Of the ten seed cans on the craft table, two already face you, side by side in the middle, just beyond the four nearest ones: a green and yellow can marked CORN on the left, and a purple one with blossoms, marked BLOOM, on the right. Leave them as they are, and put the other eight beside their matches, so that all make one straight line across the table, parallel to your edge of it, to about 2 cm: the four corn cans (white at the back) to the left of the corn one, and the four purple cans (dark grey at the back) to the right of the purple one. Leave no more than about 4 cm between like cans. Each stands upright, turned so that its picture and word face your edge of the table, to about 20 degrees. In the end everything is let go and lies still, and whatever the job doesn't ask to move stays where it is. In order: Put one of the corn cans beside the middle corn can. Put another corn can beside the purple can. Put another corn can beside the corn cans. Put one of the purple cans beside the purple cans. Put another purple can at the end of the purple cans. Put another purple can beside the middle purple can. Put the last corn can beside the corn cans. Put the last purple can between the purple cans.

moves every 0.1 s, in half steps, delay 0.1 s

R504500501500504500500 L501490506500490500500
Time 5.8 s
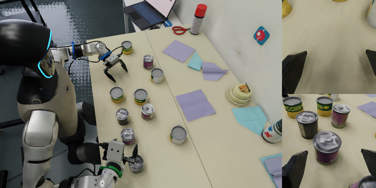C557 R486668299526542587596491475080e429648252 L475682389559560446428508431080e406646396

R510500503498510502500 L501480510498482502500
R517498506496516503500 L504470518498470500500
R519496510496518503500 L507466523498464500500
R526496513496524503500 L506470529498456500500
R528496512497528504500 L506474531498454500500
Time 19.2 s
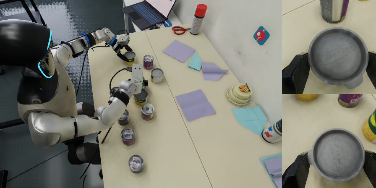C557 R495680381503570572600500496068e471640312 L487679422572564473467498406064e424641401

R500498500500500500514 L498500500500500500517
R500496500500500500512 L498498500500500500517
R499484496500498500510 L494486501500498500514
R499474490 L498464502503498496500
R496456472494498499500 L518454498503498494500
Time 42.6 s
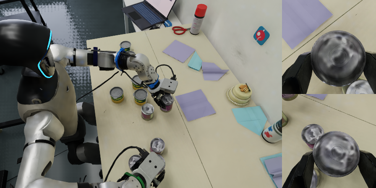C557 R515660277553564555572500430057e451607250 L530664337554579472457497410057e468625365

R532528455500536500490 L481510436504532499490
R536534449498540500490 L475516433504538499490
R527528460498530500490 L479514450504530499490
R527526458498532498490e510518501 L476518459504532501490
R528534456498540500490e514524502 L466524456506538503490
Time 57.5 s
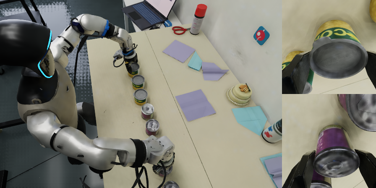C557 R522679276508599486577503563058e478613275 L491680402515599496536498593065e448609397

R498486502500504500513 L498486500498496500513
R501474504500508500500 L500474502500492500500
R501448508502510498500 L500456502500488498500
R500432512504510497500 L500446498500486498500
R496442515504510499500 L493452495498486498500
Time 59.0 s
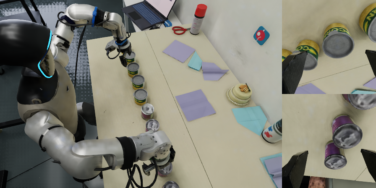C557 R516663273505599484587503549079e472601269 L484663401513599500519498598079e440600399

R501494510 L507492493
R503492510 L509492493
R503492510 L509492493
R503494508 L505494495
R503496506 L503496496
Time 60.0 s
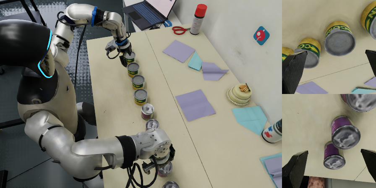C557 R516663274506599484587503550079e472601269 L484663400514599499519498598079e440600399

hold
hold
hold
hold
hold
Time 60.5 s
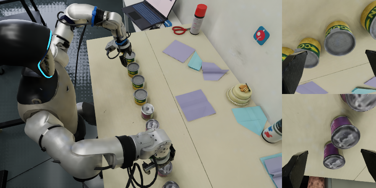C557 R516663274506599484587503549079e472601269 L484662400514599499519498598079e440600399

hold
hold
hold
hold
hold
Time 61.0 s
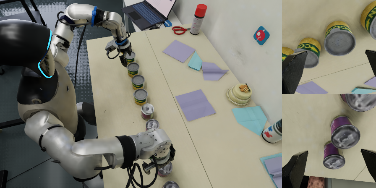C557 R516663274506599484587503549079e472601269 L484662400514599499519498598079e440600399

done
